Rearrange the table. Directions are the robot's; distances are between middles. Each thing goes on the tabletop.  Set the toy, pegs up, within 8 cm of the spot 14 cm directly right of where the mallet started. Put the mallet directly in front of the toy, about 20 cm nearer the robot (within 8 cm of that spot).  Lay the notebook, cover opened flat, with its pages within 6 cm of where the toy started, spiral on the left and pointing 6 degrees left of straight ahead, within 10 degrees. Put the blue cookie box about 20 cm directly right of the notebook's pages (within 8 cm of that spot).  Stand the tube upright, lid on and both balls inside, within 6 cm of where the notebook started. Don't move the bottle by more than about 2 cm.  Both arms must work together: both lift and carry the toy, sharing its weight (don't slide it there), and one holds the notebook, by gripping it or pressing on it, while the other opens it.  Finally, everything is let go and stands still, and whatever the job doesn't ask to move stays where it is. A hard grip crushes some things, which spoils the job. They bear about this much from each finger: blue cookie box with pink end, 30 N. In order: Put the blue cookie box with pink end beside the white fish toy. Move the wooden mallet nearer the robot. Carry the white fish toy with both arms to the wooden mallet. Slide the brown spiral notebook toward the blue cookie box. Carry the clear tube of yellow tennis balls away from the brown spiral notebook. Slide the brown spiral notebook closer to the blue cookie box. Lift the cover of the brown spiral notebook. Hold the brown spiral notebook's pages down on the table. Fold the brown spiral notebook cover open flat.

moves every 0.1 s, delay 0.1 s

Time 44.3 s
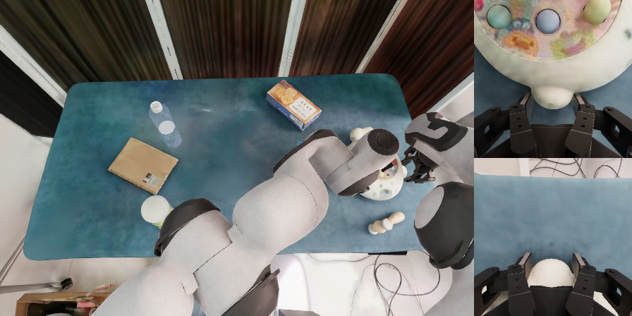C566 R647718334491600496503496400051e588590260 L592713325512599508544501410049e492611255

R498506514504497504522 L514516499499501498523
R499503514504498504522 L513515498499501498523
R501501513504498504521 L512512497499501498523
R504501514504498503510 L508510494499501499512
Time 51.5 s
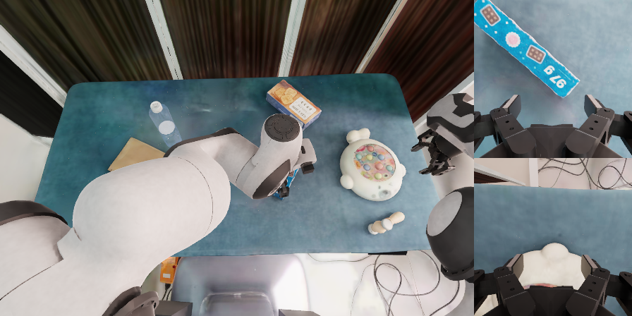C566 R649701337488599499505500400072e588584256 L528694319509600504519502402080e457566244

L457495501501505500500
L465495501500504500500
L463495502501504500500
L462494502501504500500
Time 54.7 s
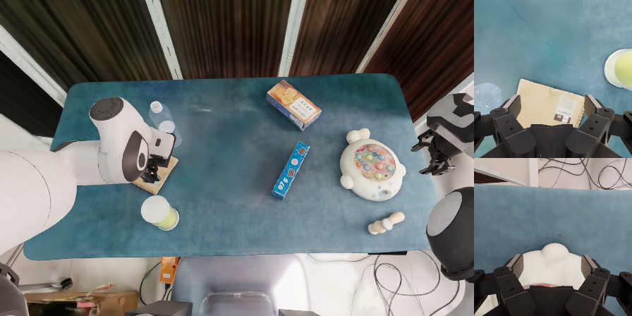C566 R649701337488599499505500400072e588584256 L436693331504600503481504402080e432558237

L458498526498506501500
L465500524498504501500
L463502527498504502500
L462504528498504502500
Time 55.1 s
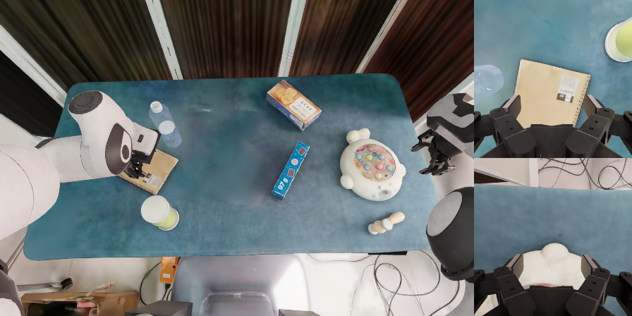C566 R649701337488599499505500400072e588584256 L425691334504600503476504403080e429558239

L458505530497505502500
L464505527497504502500
L462504529497505502500
L460504530498505502500
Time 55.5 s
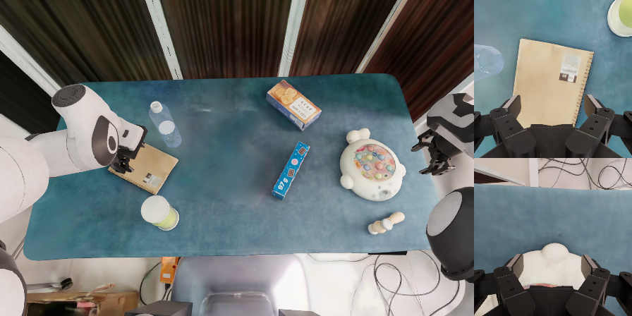C566 R649701337488599499505500400072e588584256 L415691338503600502472503404080e427560242

L455503532498506502500
L463503528498504502500
L461504529497504502500
L460505531497505502500
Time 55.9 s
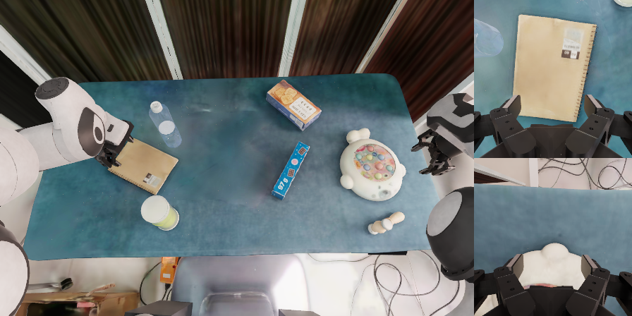C566 R649701337488599499505500400072e588584256 L404691343503600502468503405080e424563246

L456506533497506502500
L462506529498504502500
L461512529498504502500
L461517529498505502500
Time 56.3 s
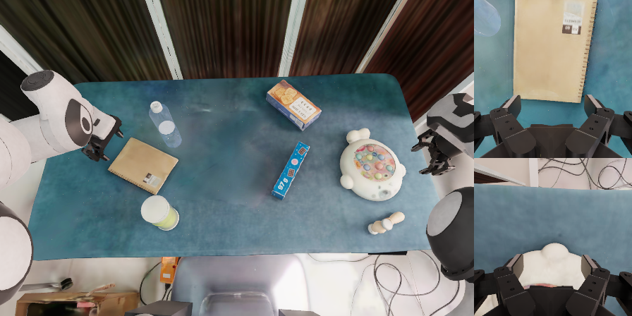C566 R649701337488599499505500400072e588584256 L394692348502600502463503407080e421566251

L463519528497505502500
L465528528497504502500
L468536527497503502500
L473536524498503502500
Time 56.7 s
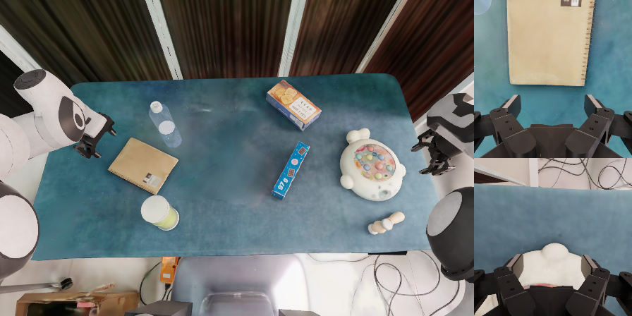C566 R649701337488599499505500400072e588584256 L385697352501600501459502409080e418571257

L479539521498502502500
L484537520
L487534518
L489526517
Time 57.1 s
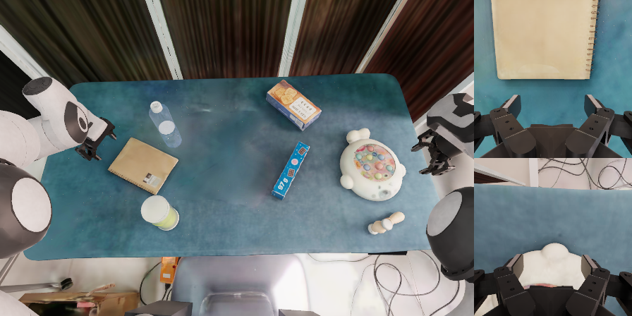C566 R649701337488599499505500400072e588584256 L381708354501600499458500409080e415577263

L491522516
L492518515
L493516514
L494515514
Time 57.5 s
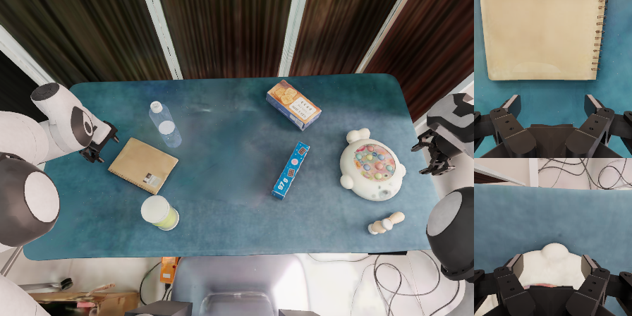C566 R649701337488599499505500400072e588584256 L380713354500600499458499409080e414580266

L494513514
L494513514
L494514514
L494515514
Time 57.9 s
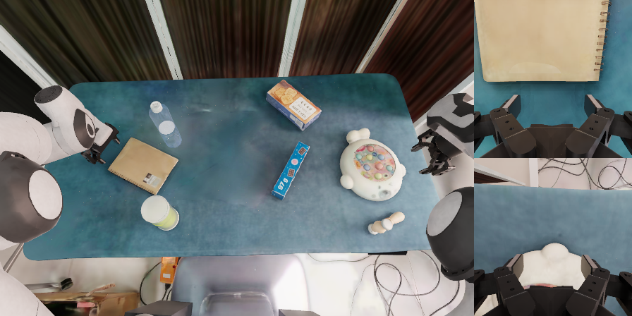C566 R649701337488599499505500400072e588584256 L380716354500600499458499409080e414582268

L495513514
L495510514
L495507514
L495505514
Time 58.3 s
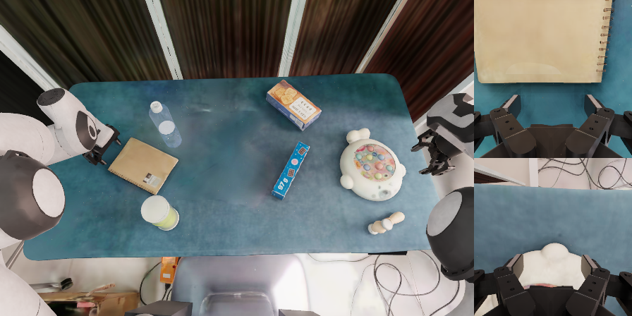C566 R649701337488599499505500400072e588584256 L380718354500600499458499409080e414583269

L495505514
L496504512
L497504509
L498502507
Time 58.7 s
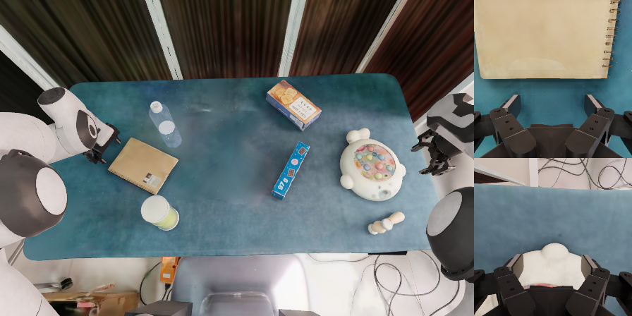C566 R649701337488599499505500400072e588584256 L379719356499600499458499409080e413584270

L499500506
L499499505
L499499505
L499500504
L499500504
L499500504
L499500504
L499500504
L499500504
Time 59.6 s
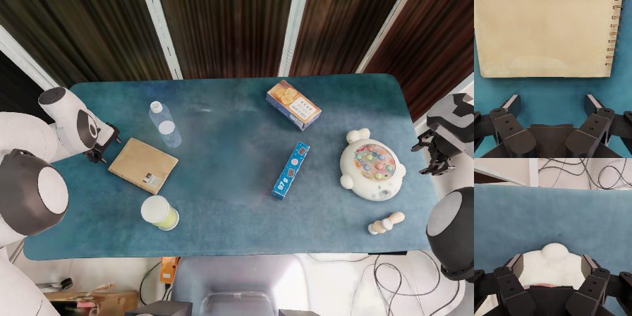C566 R649701337488599499505500400072e588584256 L379719357499600500458500409080e413585270

L500500503
hold
hold
hold
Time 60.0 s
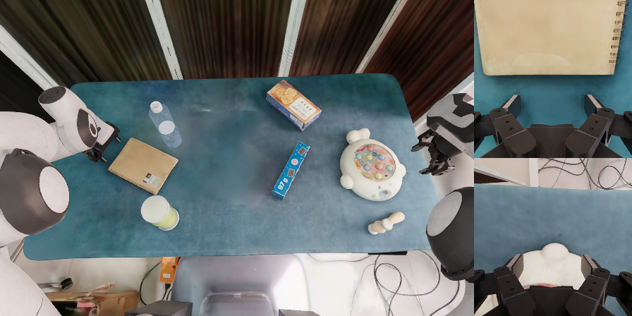C566 R649701337488599499505500400072e588584256 L379719358499600500458500409080e413586270

hold
hold
hold
hold
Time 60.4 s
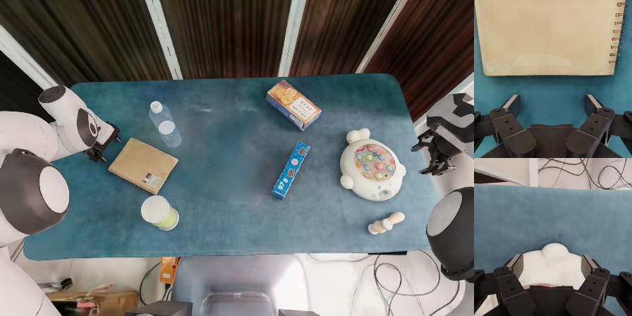C566 R649701337488599499505500400072e588584256 L379719358500600500458499409080e413586270

hold
L501500499
L502499498
L504499497
L506499495
L509499493
L511499491
L514499489
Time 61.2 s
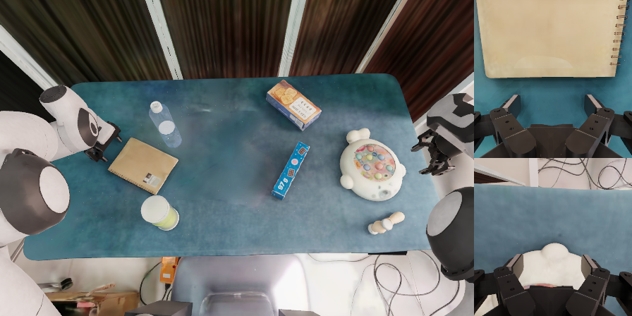C566 R649701337488599499505500400072e588584256 L380719358500600499457500410080e413586270

L516499486
L519497484
L521496483
L524494480
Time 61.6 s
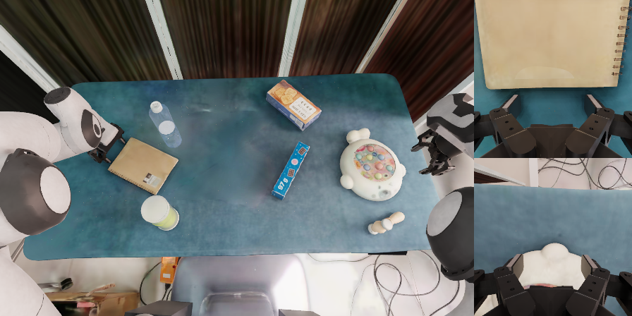C566 R649701337488599499505500400072e588584256 L383720357501600499456499410080e414585270

L528494477501497501500
L531494475501497501500
L532494474501496501500
L534494472500496501500
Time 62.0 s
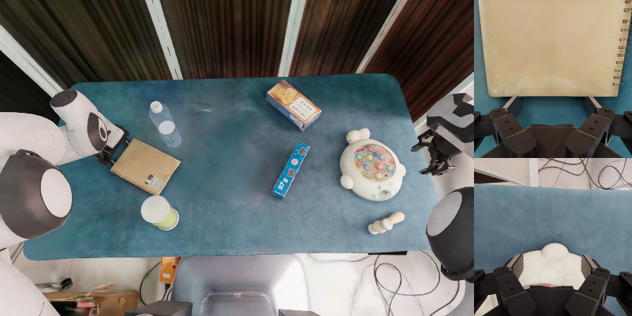C566 R649701337488599499505500400072e588584256 L389720354501600499456500410080e416583269

L536494471500496501500
L537494470500497501500
L538494470501497501500
L537494469501497501500
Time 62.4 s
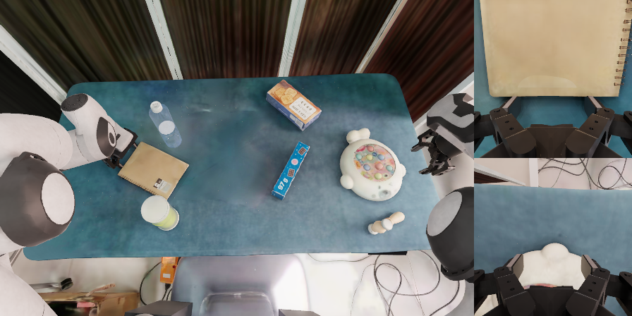C566 R649701337488599499505500400072e588584256 L398720351501600499457500410080e420580267

L537494469501496501500
L537494469500496501500
L537494469500496501500
L537494469501497501500
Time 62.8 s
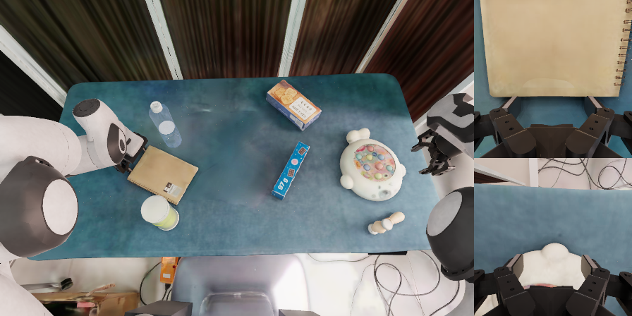C566 R649701337488599499505500400072e588584256 L407720346501600499459499409080e423577265

L537494470501497501500
L536494470501497501500
L536494470501497501500
L536494470
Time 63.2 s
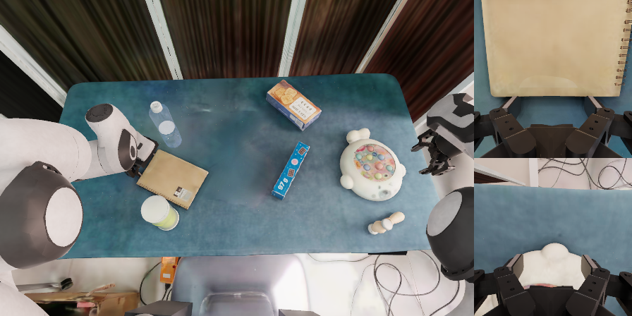C566 R649701337488599499505500400072e588584256 L416720342501600499459500409080e427575263

L536494471
L536494470
L536494470
L535494470
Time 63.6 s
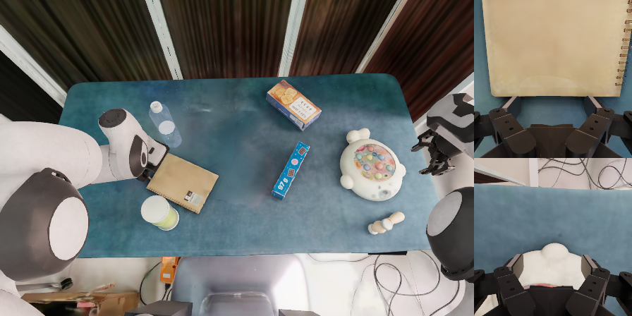C566 R649701337488599499505500400072e588584256 L425720338501600499460500408080e431573261

L534494471
L534494471
L534494471
L533494471
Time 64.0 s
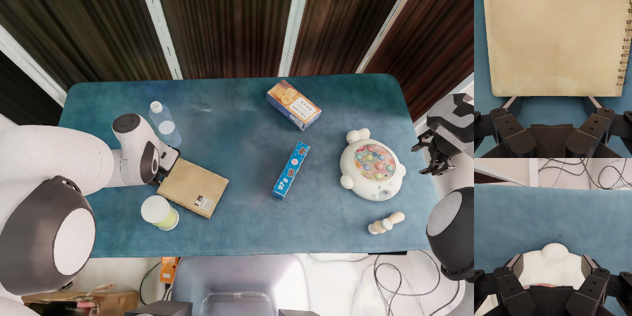C566 R649701337488599499505500400072e588584256 L435720334502600499460500408080e434571260

L531494472
L526494474
L521494476
L513495480
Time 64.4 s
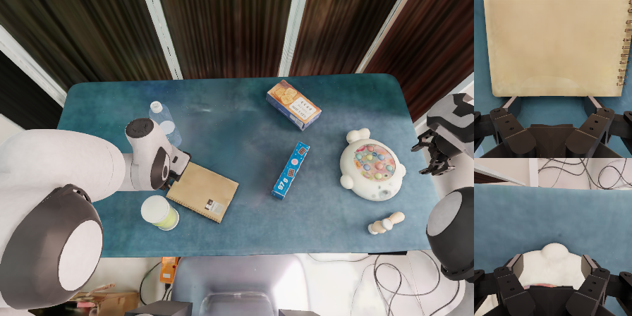C566 R649701337488599499505500400072e588584256 L443720331502600499460499408080e437570258

L507495483
L502491486
L498487487
L496483488
L494480489
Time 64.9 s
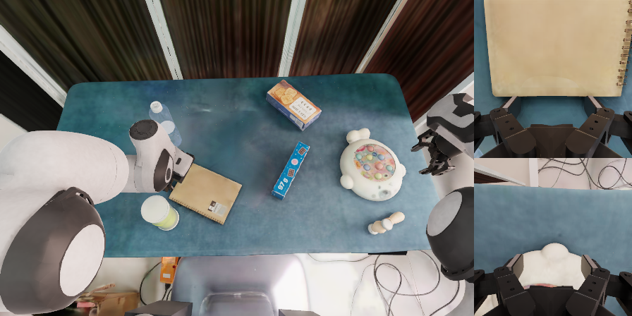C566 R649701337488599499505500400072e588584256 L444720331502600499460500408080e438570257

L494475489
L493472487
L493466486
L494462485
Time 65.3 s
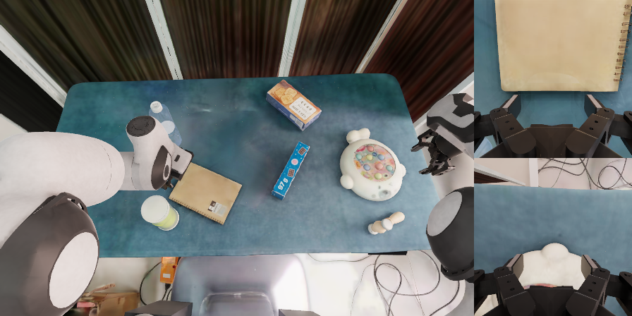C566 R649701337488599499505500400072e588584256 L444715332502600500460500408080e437567254

L494469485
L494478484
L493487484500499503500
L493494484500499503500
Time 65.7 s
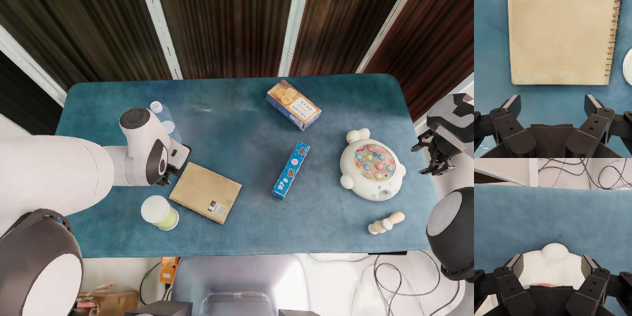C566 R649701337488599499505500400072e588584256 L444708332503600500461501408080e436564250

L493496485500499503500
L494496486500499503500
L494495486500499503500
L494495487500499503500
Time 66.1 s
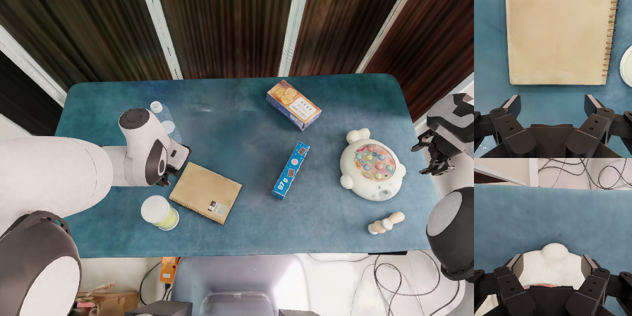C566 R649701337488599499505500400072e588584256 L444708331502600499461500408080e436564249

L494495487500499503500
L494495487501499503500
L494495487501499503500
L494495487501498503500
L494495487501498503500
L494495488501498503500
L494495488501499503500
L495495488501499503500
L495495488501499503500
L495484488501498503505
L495474487501498503505
L495455486501496503505
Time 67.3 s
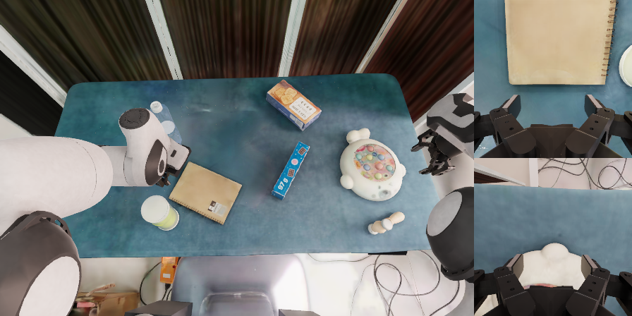C566 R649701337488599499505500400072e588584256 L444707331502600499461500408085e436563247

L495438485501494503500
L494429483501490503500
L495427481501487503500
L495435477501482503500
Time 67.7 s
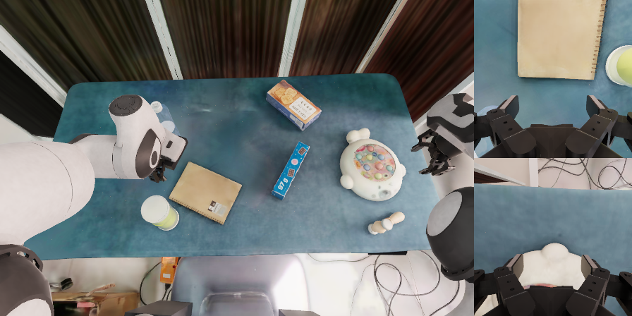C566 R649701337488599499505500400072e588584256 L444690331502600499467499406085e434558238

L495445475501479503500
L495459473501476503500
L495470472501474503500
L495481471500473503500
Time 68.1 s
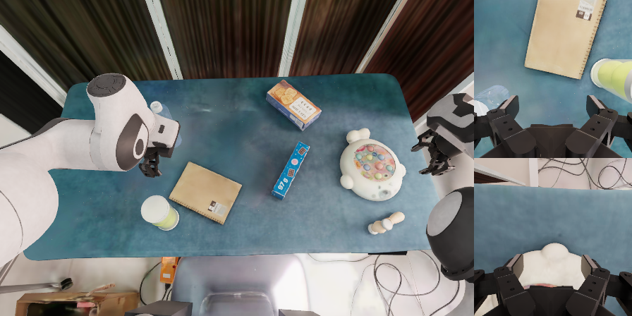C566 R649701337488599499505500400072e588584256 L443675328502600499489499401085e432554226

L495487471500472503500
L495492471500472503500
L495494471501472503500
L495496471501473503500
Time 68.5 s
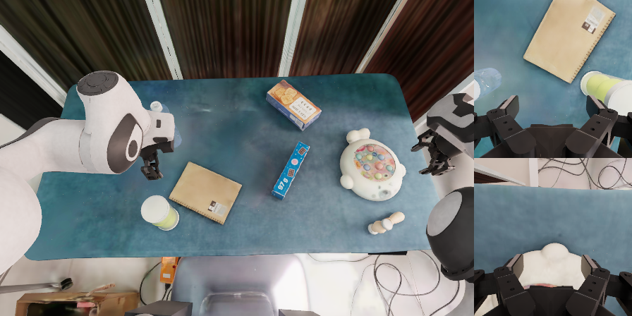C566 R649701337488599499505500400072e588584256 L443672324503600498516498401085e432553220

L495498470501473503500
L495498470501473503500
L494499470501472503500
L493499471501472503500
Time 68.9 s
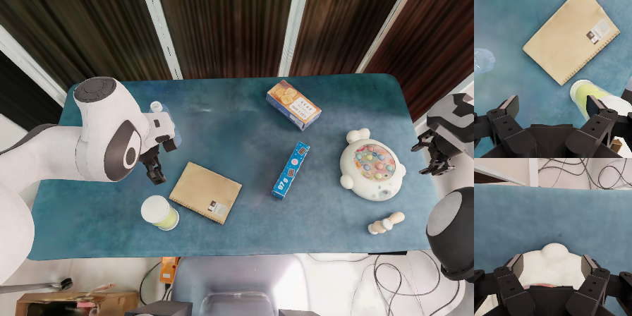C566 R649701337488599499505500400072e588584256 L444671320503600498542497409085e431552216

L492499471501472503500
L492499472501472503500
L493499472502472503500
L494499471502472503500
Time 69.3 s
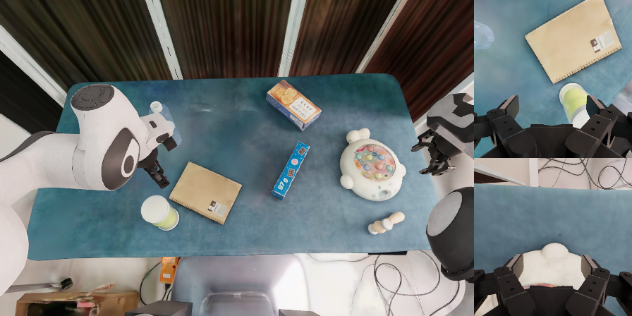C566 R649701337488599499505500400072e588584256 L443671316502600498565497424085e431552212

L494499471502472503500
L494500471502471503500
L493500472502471502500
L493500472502471502500
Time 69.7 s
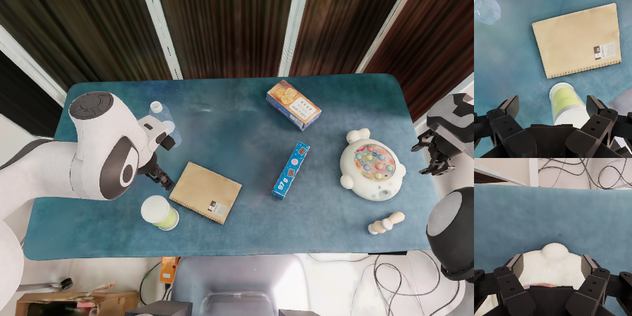C566 R649701337488599499505500400072e588584256 L443671311501600498583498444085e431552208

L494500473502472502500
L495500473502473501500
L496501473502474501500
L496503475501476501500
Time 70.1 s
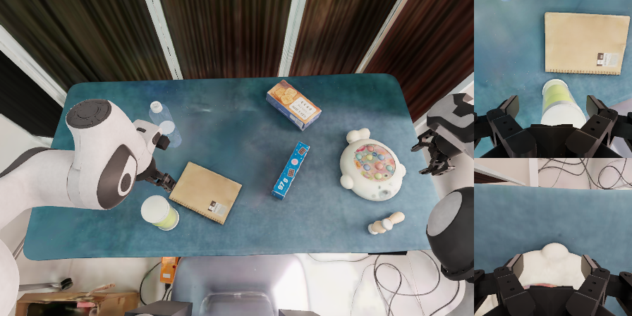C566 R649701337488599499505500400072e588584256 L443671307501600498594499467085e432552204

L496504476501479501500
L496507479502483501500
L496509481502487501500
L496509484502490501500
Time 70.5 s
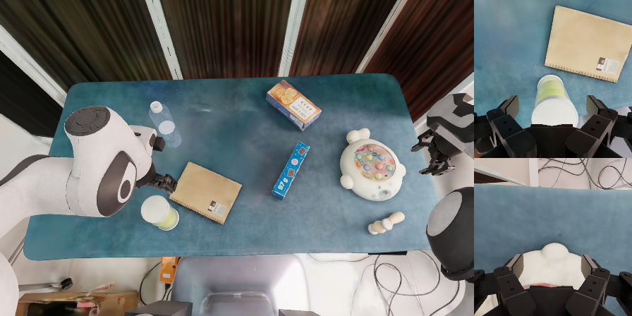C566 R649701337488599499505500400072e588584256 L442672304501600497598499482085e432552202

L497507486503493501500
L497505488503495501500
L497504489503496501500
L497503490503496501500
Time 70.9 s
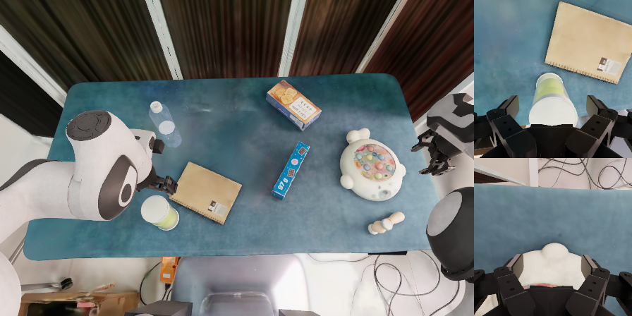C566 R649701337488599499505500400072e588584256 L442673303501600497599499485085e433552202

L497502490503496501500
L497502490503496501500
L497502490503497501500
L497502490503497501500
L497502490503497501500
L497502490503497501500
L497502489503497501500
L497502489502497501500
L498501491
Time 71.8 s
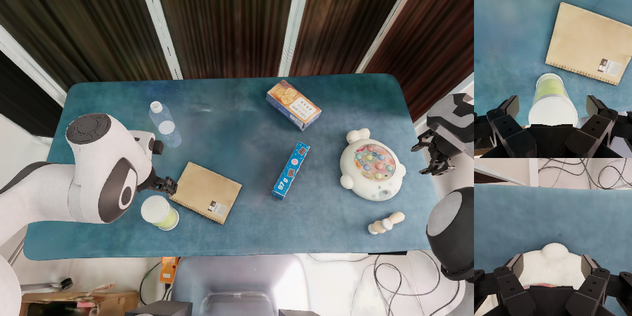C566 R649701337488599499505500400072e588584256 L442674302501600499599499487085e433552201

L498500494
L498501496
L498501496
L499501496
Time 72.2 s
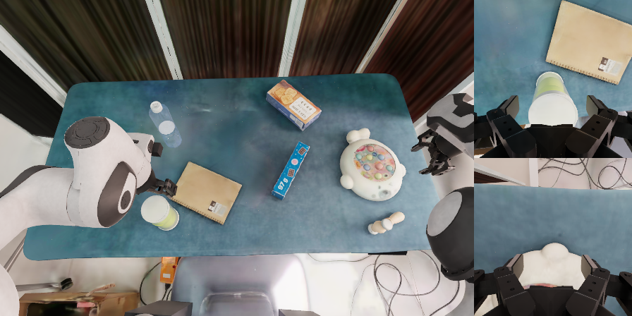C566 R649701337488599499505500400072e588584256 L442674302501600499599499487085e433552199

L499501496
L499501496
L499501496
L499501496
L499501496
L499501497
L499500498
hold
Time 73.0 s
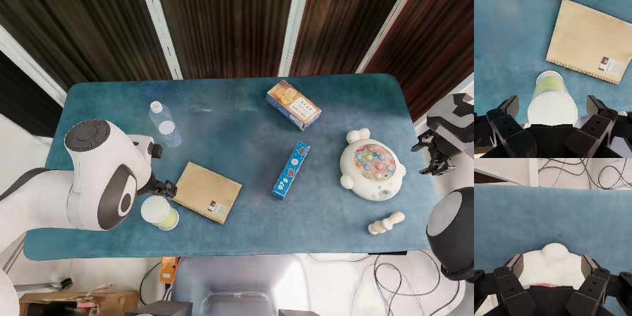C566 R649701337488599499505500400072e588584256 L442674301500600499599500488085e433552198

hold
hold
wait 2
L499510501
L499519500
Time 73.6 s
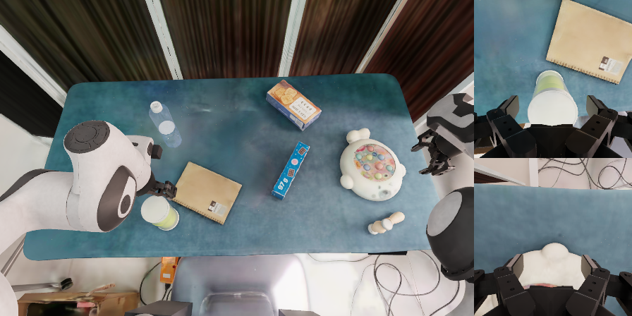C566 R649701337488599499505500400072e588584256 L442674301500600500599500488085e433552198

L499530499
L500538499
L500540498
L500539498
